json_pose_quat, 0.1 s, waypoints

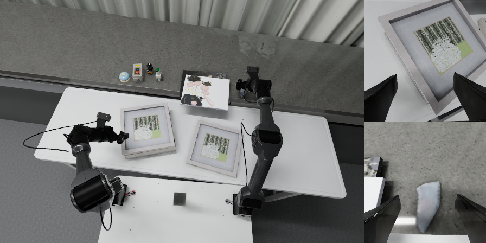R 584 -317 157, 65 -3 -76, -4 -100 0, 76. L 245 310 154, 46 -34 -82, -29 -93 22, 85. Camera -110 6 1001, 46 1 -89, 7 -100 2
{"right": {"position": [0.584, -0.317, 0.157], "rotation": [0.010, 0.937, -0.020, 0.349], "gripper": 0.076}, "left": {"position": [0.245, 0.310, 0.154], "rotation": [0.148, 0.947, -0.113, 0.260], "gripper": 0.085}}

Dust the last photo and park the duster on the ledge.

{"right": {"position": [0.604, -0.320, 0.118], "rotation": [0.006, 0.938, -0.021, 0.346], "gripper": 0.075}, "left": {"position": [0.245, 0.310, 0.153], "rotation": [0.150, 0.948, -0.112, 0.258]}}
